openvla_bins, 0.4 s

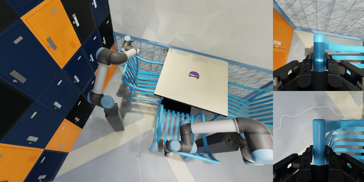R 255 511 1100, 0 50 87, 23 -84 48, 25. L -84 -546 1693, 6 14 99, 98 16 -8, 26. Camera 1270, 0 -49 -87

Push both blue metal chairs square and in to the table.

123 117 134 129 129 132 0 141 118 134 129 131 133 1
